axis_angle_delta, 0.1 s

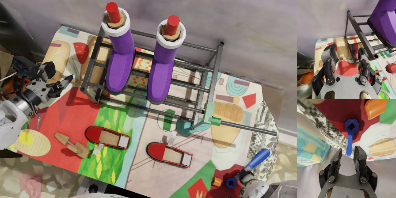R 246 -363 59, 21 -13 -97, 55 84 1, 37. L 381 336 221, 89 -28 -35, -25 -96 15, 62. Camera 221 -5 960, 21 7 -98, 30 -95 0

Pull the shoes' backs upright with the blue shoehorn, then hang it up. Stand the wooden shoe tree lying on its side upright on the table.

right position: -0.8 1.0 -0.1; rotation: -0.60 -0.80 -0.10 5.4
left position: -1.4 2.3 -2.8; rotation: 0.42 0.71 0.56 2.6; gripper: 6.2
